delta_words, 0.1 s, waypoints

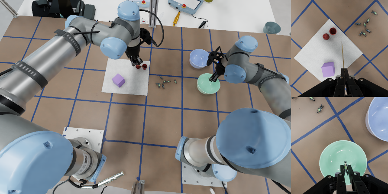R 426 757 392, 0 100 0, 58 0 82, 13. L -57 644 424, -1 100 -1, 65 0 -76, 2. Camera 883, 1 94 33, 100 -1 0

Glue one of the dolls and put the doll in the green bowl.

R down 10 tipaway 0 close 12 L down 1 tipaway 0 close 2
